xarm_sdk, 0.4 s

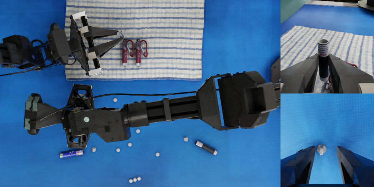R -73 136 15, 3 16 -99, 99 -11 1, 27. L 118 31 74, 26 -97 -2, -97 -26 0, 10. Camera -20 -14 860, 0 -1 -100, -2 -100 1
right.set_servo_cartesian([-72.8, 136.1, 14.8, 179.2, -9.5, 83.6])
right.set_gripper_position(391)
left.set_servo_cartesian([118.3, 31.1, 73.8, -171.2, -89.0, -83.8])
left.set_gripper_position(148)

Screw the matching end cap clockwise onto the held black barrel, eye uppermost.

right.set_servo_cartesian([-74.8, 136.1, 16.0, 179.3, -9.7, 84.0])
right.set_gripper_position(343)
left.set_servo_cartesian([118.4, 30.8, 74.0, -172.3, -89.1, -82.7])
left.set_gripper_position(0)
